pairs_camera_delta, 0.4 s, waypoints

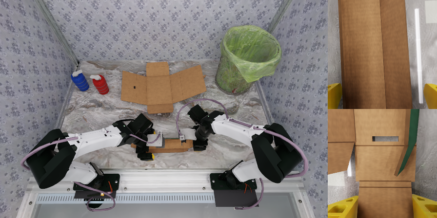R 154 163 867, -16 51 84, -1 -85 52, 49. L -52 182 843, 48 45 76, -4 87 -49, 86. Camera 853, -1 -50 -87

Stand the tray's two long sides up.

R: position x=+1 y=-2 z=+0 rotation rx=+0.6 ry=+1.1 rz=+0.9 grip=-12 | L: position x=+4 y=-22 z=+10 rotation rx=+1.5 ry=-0.1 rz=-1.9 grip=-14
